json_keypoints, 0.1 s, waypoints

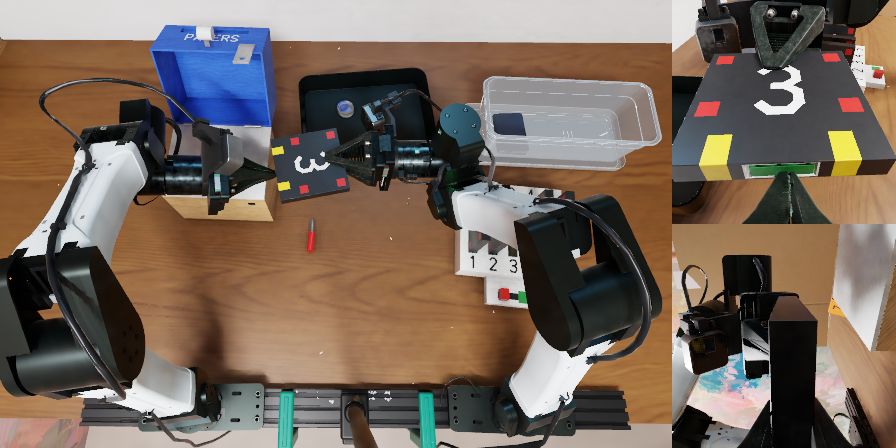R 365 40 201, -1 100 -1, 0 -1 -100, 14. L 338 140 198, 15 -94 -31, -99 -16 1, 0. Camera 62 33 786, 32 0 -95, 1 -100 0
{"right": {"points": [366.0, -79.5, 201.5, 364.7, 40.5, 217.7, 364.6, 40.3, 183.9]}, "left": {"points": [320.4, 252.6, 236.1, 328.3, 138.5, 198.5, 348.1, 141.6, 198.3]}}

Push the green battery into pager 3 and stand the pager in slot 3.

{"right": {"points": [365.0, -77.6, 200.9, 362.5, 42.4, 210.1, 362.4, 42.3, 190.1]}, "left": {"points": [324.9, 245.4, 235.8, 331.5, 131.0, 198.7, 351.3, 134.0, 198.3]}}
